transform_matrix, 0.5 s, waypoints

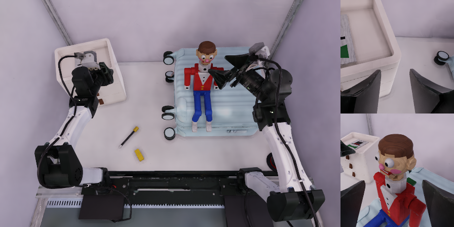R 313 -172 450, 71 68 20, 69 -72 0, 84. L 442 295 291, 99 -7 -15, -5 -99 15, 40. Camera -198 -24 971, 52 4 -85, 1 -100 -4
right matrix: -0.144 0.693 0.707 0.313 -0.135 -0.721 0.679 -0.172 0.980 0.002 0.198 0.450; gripper: 0.084
left matrix: 0.160 -0.051 0.986 0.442 0.138 -0.988 -0.074 0.295 0.977 0.148 -0.151 0.291; gripper: 0.040

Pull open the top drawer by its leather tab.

right gripper: 0.085
left matrix: 0.250 0.287 0.925 0.394 0.069 -0.958 0.279 0.383 0.966 -0.006 -0.259 0.223
